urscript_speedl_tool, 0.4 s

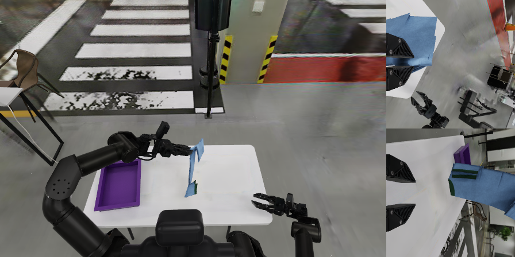R 358 1139 443, -86 28 42, 44 -1 90, 34. L -16 845 576, 84 50 22, 39 -27 -88, 12. Camera 1313, 0 76 65, 100 0 0

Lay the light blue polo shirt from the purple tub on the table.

speedl(in_tool([0.000, 0.000, 0.000, 0.00, 0.00, 0.00]), a=5) # right
rq_move(171) # right
speedl(in_tool([-0.020, 0.081, 0.082, 0.00, 0.00, 0.00]), a=5) # left
rq_move(255) # left
